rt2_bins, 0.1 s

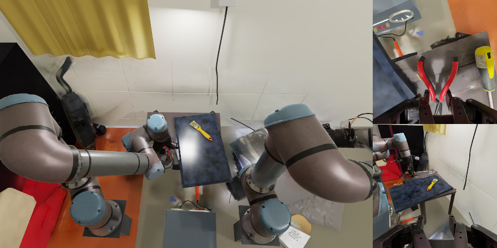R 316 -520 257, 30 75 -59, 93 -37 -1, 50. L 361 98 43, 17 -5 -98, 30 95 0, 32. Camera -151 -25 1044, 55 2 -83, 4 -100 0

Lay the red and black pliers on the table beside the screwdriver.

0 128 128 128 128 128 128 108 128 128 125 128 128 128 240
